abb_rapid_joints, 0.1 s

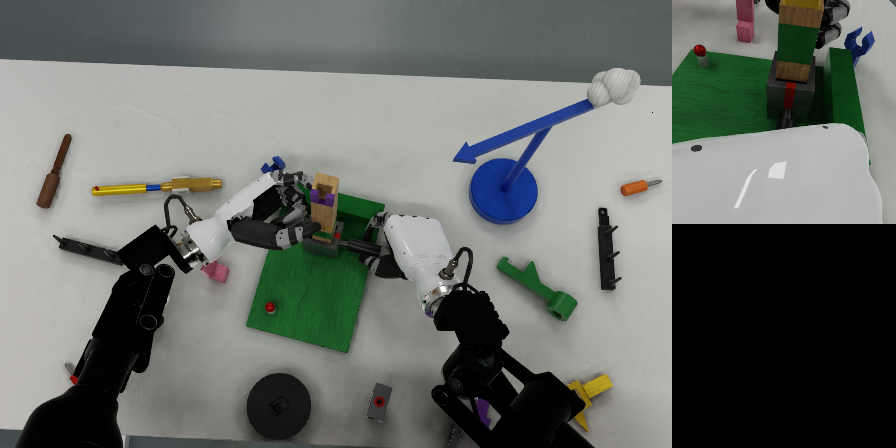R joints 33 -4 38 82 -108 3 -35, 450 -14 22, 10 81 -58, 99 -8 7, 17, tips -42 133 182, -43 172 195, -48 131 147, -67 136 137, -87 143 129. L joints -41 0 -64 -21 80 -36 -44, 461 44 138, -17 -91 37, 98 -21 -6, 26, tips 18 111 196, 17 172 199, 28 130 154, 49 134 148, 71 139 144. Camera 195 9 956, 30 2 -96, 6 -100 0
T_ROB_R: MoveAbsJ [33.3,-4.0,38.5,82.3,-107.8,2.7,-35.2], vmax, fine, tool0;
T_ROB_R: g_MoveTo 17.3;
T_ROB_R: Set_thumb [-41.7,132.7,182.4];
T_ROB_R: Set_index [-42.7,172.3,195.1];
T_ROB_R: Set_middle [-47.6,131.2,147.2];
T_ROB_R: Set_ring [-67.4,135.6,137.1];
T_ROB_R: Set_little [-87.3,143.1,129.5];
T_ROB_L: MoveAbsJ [-40.8,-0.2,-64.5,-20.9,79.8,-35.6,-43.8], vmax, fine, tool0;
T_ROB_L: g_MoveTo 25.9;
T_ROB_L: Set_thumb [17.6,110.7,195.7];
T_ROB_L: Set_index [16.5,171.6,199.4];
T_ROB_L: Set_middle [27.6,129.6,153.9];
T_ROB_L: Set_ring [49.1,133.6,148.4];
T_ROB_L: Set_little [70.7,138.8,144.4];

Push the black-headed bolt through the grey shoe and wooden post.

T_ROB_R: MoveAbsJ [34.1,-2.0,38.2,80.7,-108.4,2.4,-36.0], vmax, fine, tool0;
T_ROB_R: g_MoveTo 0.0;
T_ROB_R: Set_thumb [-41.7,132.3,182.5];
T_ROB_R: Set_index [-42.7,172.4,195.1];
T_ROB_L: MoveAbsJ [-40.6,-0.3,-64.8,-21.1,80.0,-35.5,-44.4], vmax, fine, tool0;
T_ROB_L: g_MoveTo 0.0;
T_ROB_L: Set_thumb [17.3,110.5,195.8];
T_ROB_L: Set_index [16.5,171.1,199.4];
